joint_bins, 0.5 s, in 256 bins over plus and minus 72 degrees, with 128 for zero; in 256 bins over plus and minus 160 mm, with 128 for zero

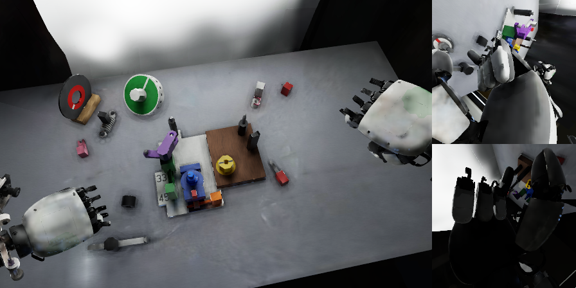R joints -54 -23 46 -13 40 -66, 412 -287 190, 11 29 -95, -79 -55 -26, 35, tips 43 104 69, 46 44 74, 27 74 4, 40 74 -9, 51 73 -27. L joints 69 -44 65 42 -57 64, 368 273 70, -17 -6 -98, 30 -95 0, 27, tips 35 -99 69, 35 -45 71, 12 -75 5, 24 -77 -10, 38 -77 -26. Camera 224 18 640, 42 -7 -90, -16 -99 0

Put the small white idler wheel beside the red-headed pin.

128 128 128 128 128 128 107 128 128 128 128 128 128 128 128 128 128 128 128 128 128 128 129 127 129 127 127 129 64 128 128 128 128 128 128 128 128 128 128 128 128 128 128 128
